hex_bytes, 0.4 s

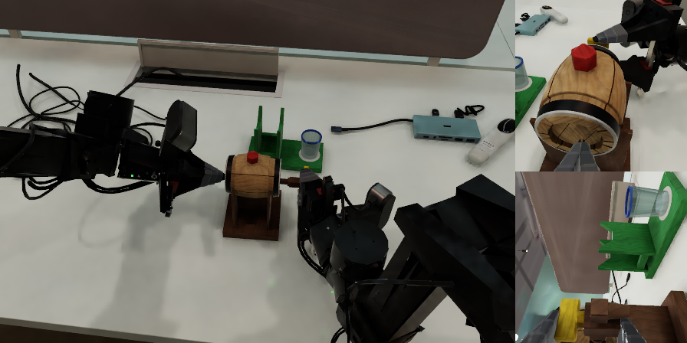R 72 516 462, -26 -1 96, 0 100 1, 39. L -61 511 470, 94 33 7, 8 -2 -100, 0. Camera 611, 0 73 69, 100 0 0

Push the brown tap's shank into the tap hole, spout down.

7AC7FD80A7FE7E6800B10815807839800800800FFF
